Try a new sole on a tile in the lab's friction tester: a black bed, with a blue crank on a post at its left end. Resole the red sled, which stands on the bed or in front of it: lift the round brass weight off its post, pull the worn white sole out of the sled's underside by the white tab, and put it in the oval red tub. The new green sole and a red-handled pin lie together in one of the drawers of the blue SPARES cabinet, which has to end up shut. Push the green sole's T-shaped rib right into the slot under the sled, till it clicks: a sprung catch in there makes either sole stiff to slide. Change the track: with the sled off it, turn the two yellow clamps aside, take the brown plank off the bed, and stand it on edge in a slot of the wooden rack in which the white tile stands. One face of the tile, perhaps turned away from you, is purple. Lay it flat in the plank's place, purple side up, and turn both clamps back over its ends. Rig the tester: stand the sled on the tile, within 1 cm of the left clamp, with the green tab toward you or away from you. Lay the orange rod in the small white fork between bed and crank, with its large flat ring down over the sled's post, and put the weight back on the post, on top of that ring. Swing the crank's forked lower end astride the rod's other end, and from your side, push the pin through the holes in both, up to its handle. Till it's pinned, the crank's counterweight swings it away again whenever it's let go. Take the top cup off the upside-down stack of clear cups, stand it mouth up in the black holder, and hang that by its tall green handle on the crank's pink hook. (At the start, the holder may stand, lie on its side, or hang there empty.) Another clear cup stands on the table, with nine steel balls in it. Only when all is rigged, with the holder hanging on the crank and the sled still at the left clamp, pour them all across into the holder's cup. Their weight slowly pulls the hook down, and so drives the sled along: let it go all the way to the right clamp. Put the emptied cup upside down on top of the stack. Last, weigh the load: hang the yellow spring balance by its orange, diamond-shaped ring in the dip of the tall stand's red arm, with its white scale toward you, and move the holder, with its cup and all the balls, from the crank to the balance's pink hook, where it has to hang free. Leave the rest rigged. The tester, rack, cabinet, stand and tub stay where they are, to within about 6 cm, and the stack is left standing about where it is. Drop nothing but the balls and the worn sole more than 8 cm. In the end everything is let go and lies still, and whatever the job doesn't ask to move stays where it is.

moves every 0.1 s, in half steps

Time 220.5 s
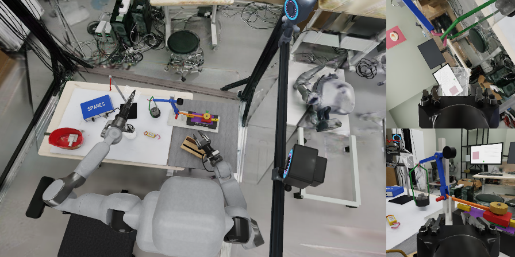C569 R507786357448519583585500553034e577777209 L415757409522511597447585502060e360728256

L512470466519486551490
L509472463518484553490
L509472463519484551490
L503476455517482551490
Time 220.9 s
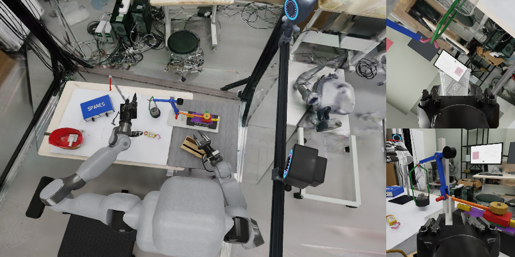C569 R507786357448519583585500553034e577777209 L414752402505503600418558503060e359725256

L496482449514480552490
L486496434508476550490
L476506423503472547490e501512482
L468526410497468541490e501516473
